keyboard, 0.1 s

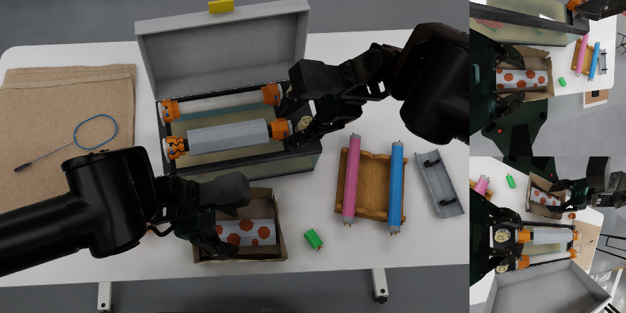R 88 681 366, -53 85 6, -17 -17 97, 41. L -5 783 190, 49 87 -2, 5 -5 -100, 62. Camera 824, -1 91 41, 100 1 0

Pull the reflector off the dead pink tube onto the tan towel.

R> x41 L> a3 r21 w2 z2
